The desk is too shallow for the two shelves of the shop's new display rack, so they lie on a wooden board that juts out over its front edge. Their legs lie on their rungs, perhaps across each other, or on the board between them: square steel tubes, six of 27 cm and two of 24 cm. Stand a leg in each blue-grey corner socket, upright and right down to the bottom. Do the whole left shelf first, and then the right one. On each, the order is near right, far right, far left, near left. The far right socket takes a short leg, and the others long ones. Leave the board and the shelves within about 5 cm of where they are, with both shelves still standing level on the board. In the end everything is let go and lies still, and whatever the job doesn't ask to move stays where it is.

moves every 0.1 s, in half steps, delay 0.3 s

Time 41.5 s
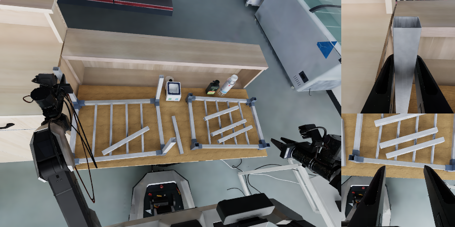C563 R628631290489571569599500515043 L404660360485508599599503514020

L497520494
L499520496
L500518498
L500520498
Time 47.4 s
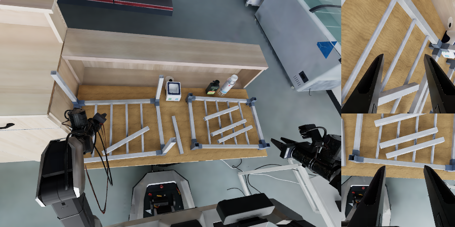C563 R628631290489571569599500515043 L451689324517568571554433551044

L542522487476486479500
L540520487476484481500
L540520487476482481500
L540518487476482483500
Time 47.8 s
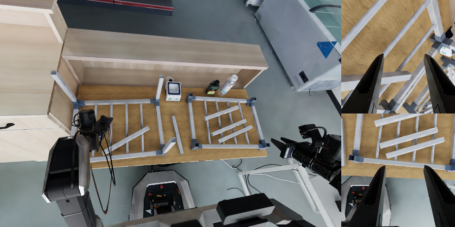C563 R628631290489571569599500515043 L459695320523576560535436568044

L538518489476482485500
L535516490478480485500
L535514490477478487500
L531512490475478489500
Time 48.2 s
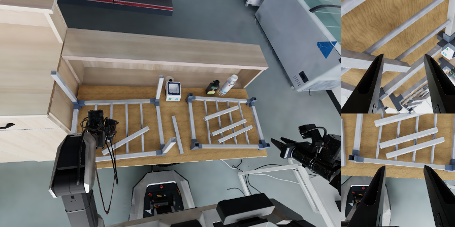C563 R628631290489571569599500515043 L467700316527583549515446583044

L531510492477478489500
L529510494479476491500
L527510493477474493500
L525508495477474493500
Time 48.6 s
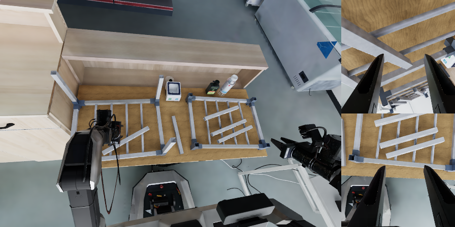C563 R628631290489571569599500515043 L474704312529588536492464593044

L523506497480474496500
L514500502490484499500
L514500502490486499500
L512500501488480501500
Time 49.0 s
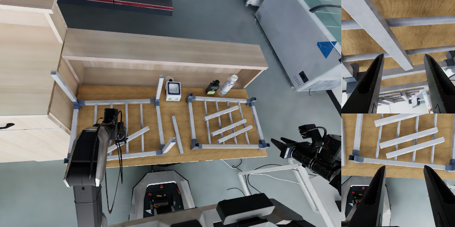C563 R628631290489571569599500515043 L478707310528592527474480594044

L514502502490484501500
L514500502490482501500
L512500499486476502500
L510498501490484501500
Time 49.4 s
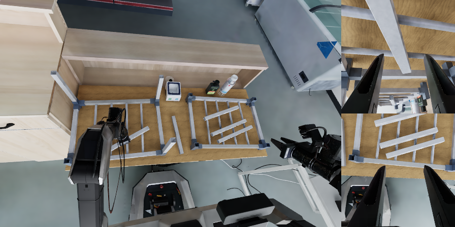C563 R628631290489571569599500515043 L480708309526594522461490592044

L511498505494488501500
L507500505492482503500
L507498505496490501500
L505498505
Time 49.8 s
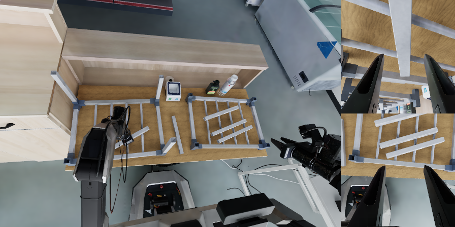C563 R628631290489571569599500515043 L482708308524596516449498586044

L501496506
L501494506
L501494506
L501496506
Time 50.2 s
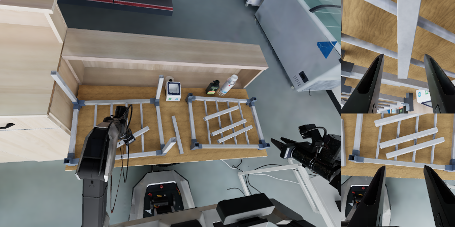C563 R628631290489571569599500515043 L483709308522597514443501582044

L500496504
hold
L505520507
L511540511502502502500
L511550509
L510546503
L505532505
L503522504
R503526510490506503500 L502512502502498500460
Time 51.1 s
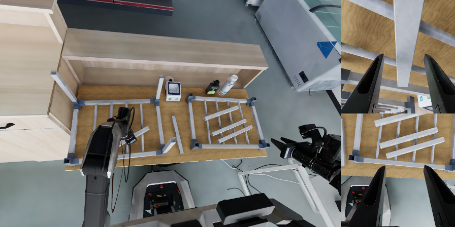C563 R628631290489571569599500515043 L485715309522597514444500583044

R505552521479512507500 L500506502502498500460
R507572527473514509500 L500502500500500500470
R510586530469514508500 L500502500500500500482
R509572525473512507500 L500500500500500500482
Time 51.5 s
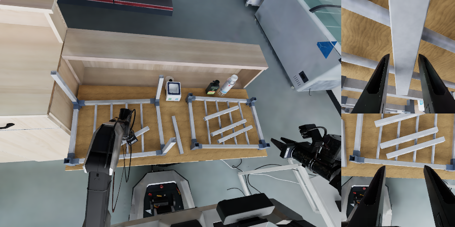C563 R628632291489572569599502513043 L486718310522596515444500583025

R509572525473514507500 L498500500500500502482
R509576527473516509500 L500500500
R509572523473514507500
R509576523473516507500 L500476500
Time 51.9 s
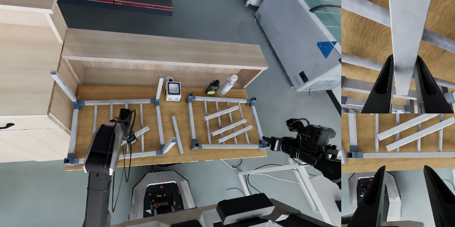C563 R629645296491582557600509503043 L486719310522596515444500583020

R507578525473518509500 L500452500
R507572523475516507500 L500444504
R507570521477516507500 L476444499503502508490
R507568523477518507500 L452452484498502520490
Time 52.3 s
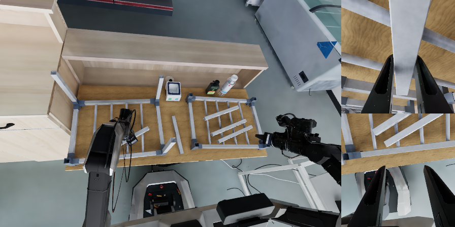C563 R630657300492589545599514491043 L485717309521597514444500583020

R507566521479516507500 L444456479495500522490
R507566521479516505500 L438462478497500524490
R507564521479518505500 L432466477497502526490
R506556519483516506500 L438472476495502524490
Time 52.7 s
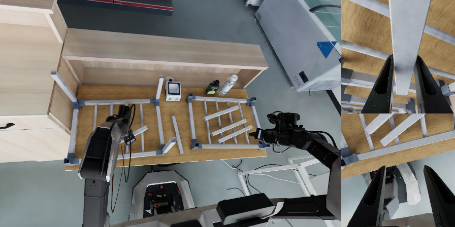C563 R631669304491594533596516478043 L481708307513598513446496584020

R506554517483516506500 L437474474493502523490
R506552517483518506500 L433474472493504525490
R506546515485516504500 L441476474495502522490
R506546513485516504500 L439476472493502523490
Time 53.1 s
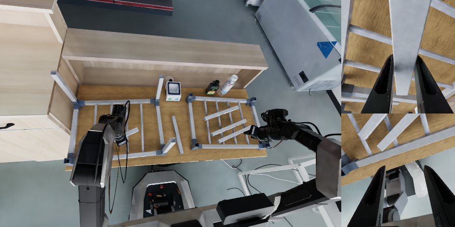C563 R632678308491597524592517466043 L469702303496599510449489585020

R504544513487518504500 L433476470491504527490
R505540511487516504500 L441478473491502521490
R505538509487516504500 L441478473491504521490
R505538511487518504500 L435476470491506525490
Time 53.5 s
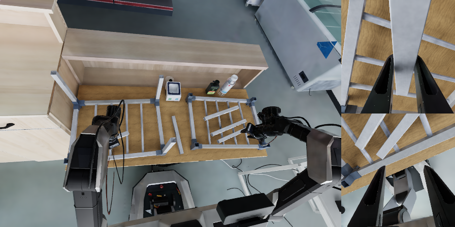C563 R633686311490598517587517454043 L458698298479598506454485588020

R503534506489514505500 L445480475491504521490
R503534506487516504500 L445480473489504521490
R505534509487520504500 L437478470487508527490
R505526509490514503500 L449482475490504519490
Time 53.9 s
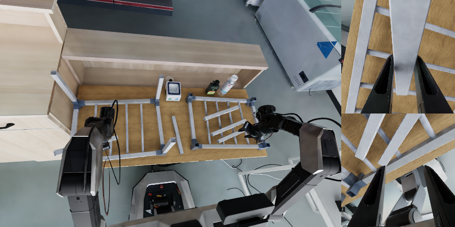C563 R633692314489599512581516444043 L446694294464593501460483590020

R505528505488516502500 L449482475488506519490
R503530506488522502500 L439478472483510526490
R503532508488524502500 L433476468480510530490
R503532504485522504500 L437478470478512528490
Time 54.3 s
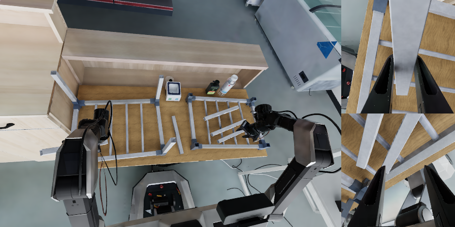C563 R633696316488599507574514434043 L436691289450587496468485594020

R503530504485522504500 L443480473479512526490
R505528505488522502500 L445482475479512526490
R503526504490520501500 L452484478477512523490
R503522504490518501500 L460486481479508522490
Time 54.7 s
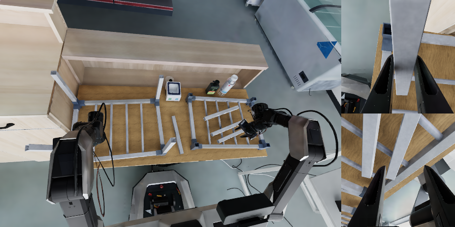C563 R633700317486599502562510423043 L425687283434574489479496598020

R504516502492512501500 L471492486486504514490
R502514500494508501500 L475496487488504515490
R502512498494508501500 L477494489488504515490
R502510500494508501500 L479494489488502513490
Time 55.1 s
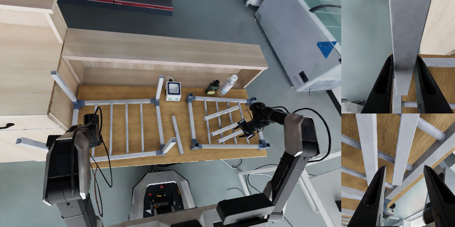C563 R634704319486599498552506415043 L417683280422561486487507599020

R504510500496508501500 L481496490491502511490
R504508500496506501500 L487498492495500507490
R502508498496506501500 L487498492495498507490
R502510500496508501500 L485498492495500511490
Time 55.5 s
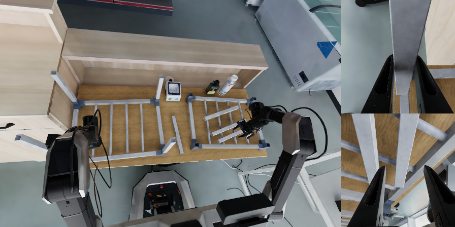C563 R634705319485599496548503412043 L413682278417553484490514598020

R502512500496510501500 L481498492492500513490
R502510500496506500500 L487500492495500509490
R502506498 L491500495
R502504498 L495500495
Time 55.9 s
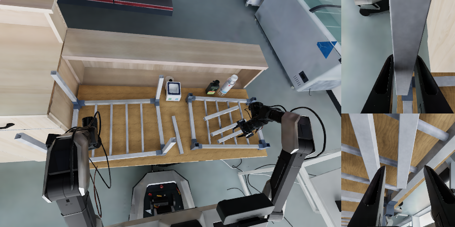C563 R634707320484599495543502410043 L411681277413546482490518598020

R502504498 L496498498
R502502498 L496496498
L496496498
L496498498
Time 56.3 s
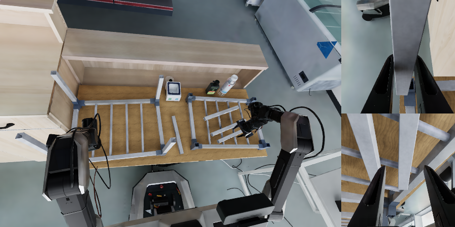C563 R634707320484599494543502410043 L410682277412544482490519598020

hold
hold
hold
hold
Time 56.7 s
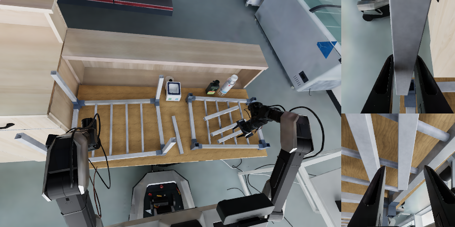C563 R634707320484598494542501409043 L410682277412544481489519598020

R498516498 L497510496
R499532496498500498500 L495520493
R497536494 L493526491
R495536491 L495528493
R495530495 L499526496
R495526495 L500522498
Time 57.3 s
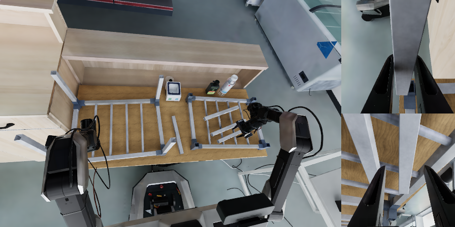C563 R634710320484599494542501409043 L409683276412544482489518598020

R494522497 L498514504
R494518497 L493512505
R494516497 L489512509
R494516497 L485514510
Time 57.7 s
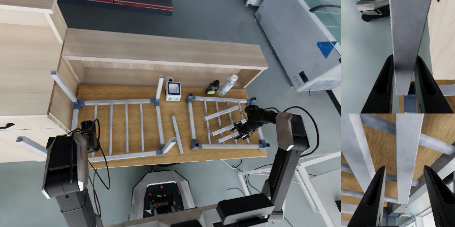C563 R634715319485599493541501409043 L408686276411543482489518598020

R494512497498500500460 L484512514
R496506498498500500460 L482512516
R496502500500498500471 L488512513
R496500500500498500481 L495510507504498500490
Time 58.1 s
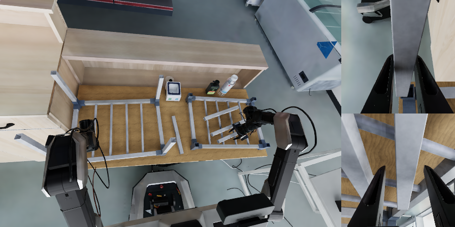C563 R634718319484599493541500409036 L406686277411542482489520597020

R496500500500498500481 L506512501511498507490
R498500500500498500481 L515516496516500514490
L525522493518502516490
L531526492516502514490
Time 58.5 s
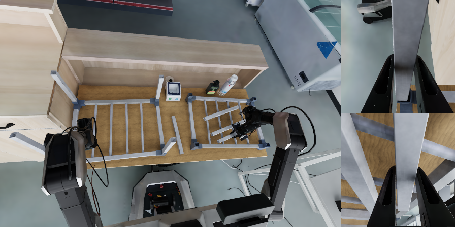C563 R633718319484599493541500409020 L404687278411541481488520597020

L527530497511502505490
L524536499508504501490
L524542499506504499490
L524546499506504497490
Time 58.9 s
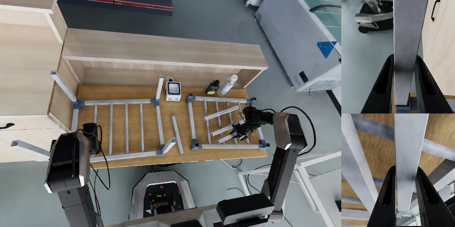C563 R633718319485599493541500409020 L406686275406529483485507599020

L520548500505504493490
L518554502503504488490
L516560502501504488490
L516566502502504486490
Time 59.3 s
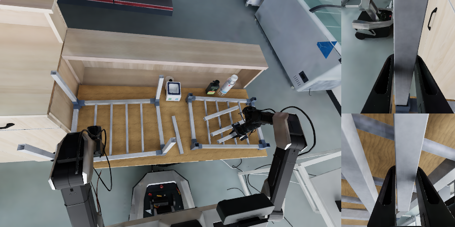C563 R633718319485599493541500409020 L409685274403521485485501599020

L514566502500502482490
L512564501500502480490
L512564501498504480490
L512564501498504480490
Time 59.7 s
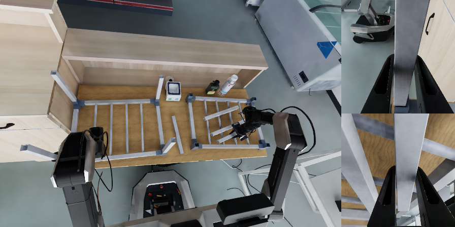C563 R633718319485599493541500409020 L409685274402516485485498599020

L512564499499504478490
L512564499499504478490
L512564499499502478490
L512564501497502477490
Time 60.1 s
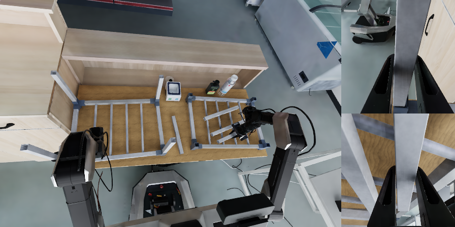C563 R633718319485599493541500409020 L409685274402516485485498599020

L512564501497504477490
L512564501497504477490
L512564499499504478490
L512564499499504478490
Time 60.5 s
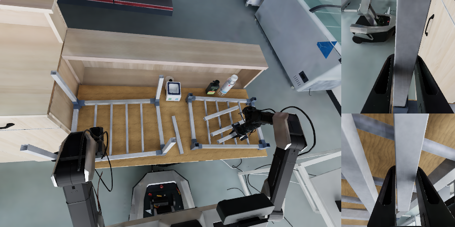C563 R633718319485599493542500409020 L409685275402516485485498599020

L514564500499502478490
L512564499497502477490
L512564501497504477490
L514564502497504477490
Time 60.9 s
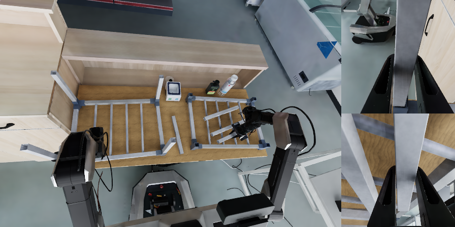C563 R633718319485599493542500409020 L409685274402516485485498599020

L514564500499504478490
L514564500497504477490
L512564499497504477490
L512534501492504471490
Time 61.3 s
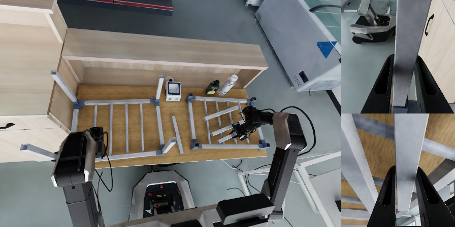C563 R633718319485599493542500409020 L409685275402516485485498599020

L510506501488504464490
L507492505485502460490
L501476506484500470490
L495464509483500476490
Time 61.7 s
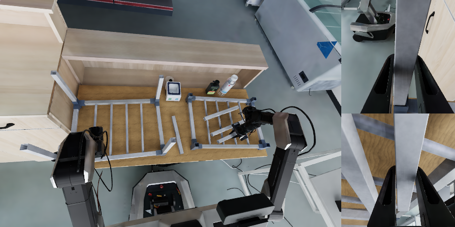C563 R633718319485599493542500409020 L409686275404522485485501599020

L491458509485500478490
L493478507494500487490
L495500505
L500512502
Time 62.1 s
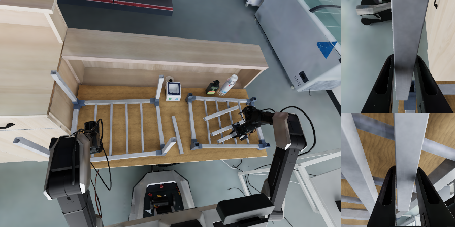C563 R633718319485599493542500409020 L410681276411542482489518598020

L502512500
L502508500
L502506500
L502504500
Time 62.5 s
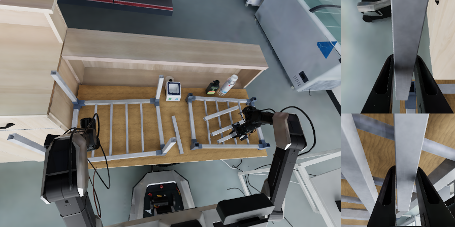C563 R633718319485599493542500409020 L409680276412543482489518598020

L502504500
hold
hold
L500514498499502510490
L500526496498504518490
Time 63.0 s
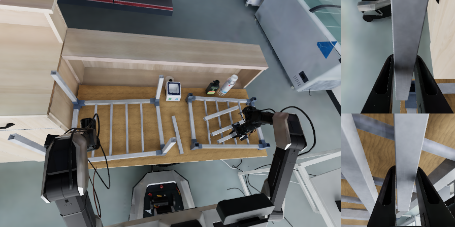C563 R633718319485599493542500409020 L409681276412544481489519598020

L501534492496504514490
L501532494496502503490
L498520498
L500518502
L498516504
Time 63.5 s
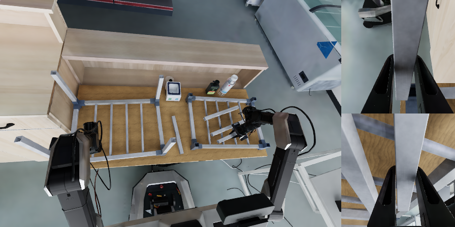C563 R633718319485599493542500409020 L409686275409537482488518598020

L493516505
L489516511
L484518512
L480518514
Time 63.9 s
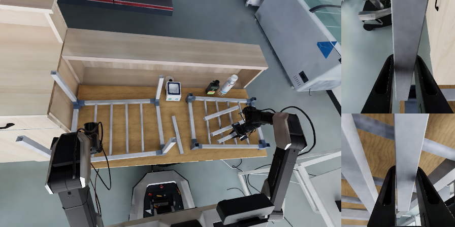C563 R633718319485599493542500409020 L408686276408535483489519597020

L482516514
L489514511504500500490
L495514505
L504514497509500509490
